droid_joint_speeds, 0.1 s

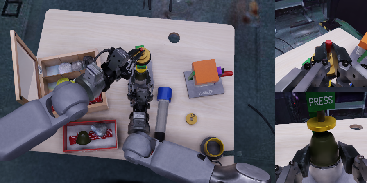R joints -28 71 -53 85 49 11 67, 569 18 72, 97 5 -25, 5 -100 1, 45. L joints 19 -42 28 -113 -63 25 -16, 574 20 262, 72 -58 -38, -62 -78 0, 10. Camera 169 -5 1165, 29 3 -96, 9 -100 0

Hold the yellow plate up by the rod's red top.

[-0.05, 0.03, 0.09, -0.07, -0.05, -0.01, -0.08, 1.00, 0.00, 0.00, 0.00, 0.00, 0.00, 0.00, 0.00, 1.00]
